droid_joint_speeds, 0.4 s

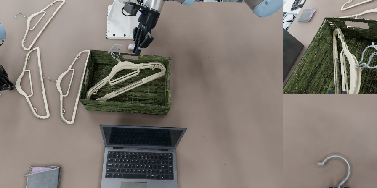R joints 51 -94 92 -56 122 -238, 427 -580 15, 0 0 -100, -96 -29 0, 20. L joints -12 -120 -114 -107 -66 -5, 365 25 197, 56 -32 -76, -82 -37 -44, 19. Camera 855 -11 824, -42 7 -91, 5 100 5

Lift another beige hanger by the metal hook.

[0.00, 0.00, 0.00, 0.00, 0.00, 0.00, 1.00, 0.00, 0.00, -0.02, 0.02, 0.00, 0.00, 0.79]
